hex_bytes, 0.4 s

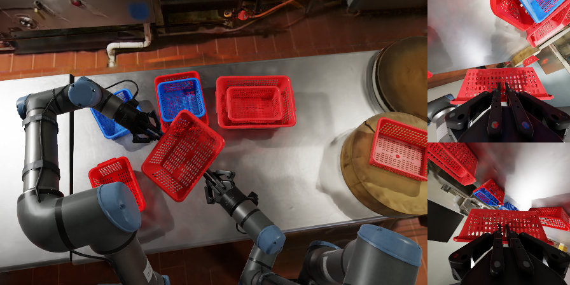R 19 1025 261, -59 36 72, -54 48 -69, 12. L -129 1029 381, 84 35 -42, 55 -48 69, 12. Camera 1255, 4 94 34, 100 -4 0

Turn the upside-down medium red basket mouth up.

7FB7C57FB6D98E2A48DE07FB8367FB91D8F55CBDE0
